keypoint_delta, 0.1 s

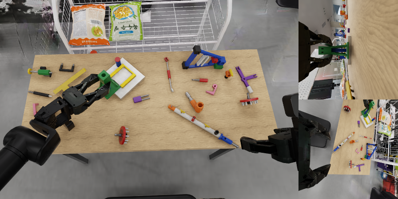R 319 651 160, -9 91 41, 97 0 22, 94. L -163 753 391, 66 25 71, -73 1 68, 32. Camera 846, 0 92 38, 100 0 0

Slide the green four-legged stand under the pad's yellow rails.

R500500500 L502501503523500479477500522
